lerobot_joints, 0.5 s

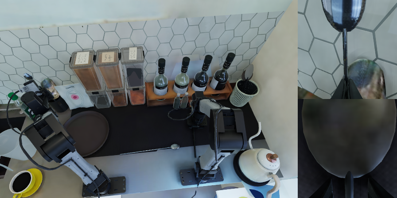R joints -6 94 49 -44 0 3, 256 -259 13, 1 0 -100, -16 -99 0, 36. L joints 38 110 67 35 15 -5, 470 544 213, 91 38 -14, 40 -91 12, 4. Camera -126 10 888, 56 -3 -82, -10 -99 -3
{"right_j1.pos": -6.4, "right_j2.pos": 94.3, "right_j3.pos": 49.2, "right_j4.pos": -44.4, "right_j5.pos": 0.0, "right_j6.pos": 3.0, "right_grip.pos": 37, "left_j1.pos": 38.2, "left_j2.pos": 110.0, "left_j3.pos": 66.8, "left_j4.pos": 35.0, "left_j5.pos": 15.3, "left_j6.pos": -4.7, "left_grip.pos": 4}

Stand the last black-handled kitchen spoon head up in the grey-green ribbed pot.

{"right_j1.pos": -6.4, "right_j2.pos": 95.0, "right_j3.pos": 48.7, "right_j4.pos": -44.4, "right_j5.pos": -0.2, "right_j6.pos": 3.0, "right_grip.pos": 0, "left_j1.pos": 38.2, "left_j2.pos": 110.0, "left_j3.pos": 66.8, "left_j4.pos": 35.3, "left_j5.pos": 15.3, "left_j6.pos": -4.7, "left_grip.pos": 29}
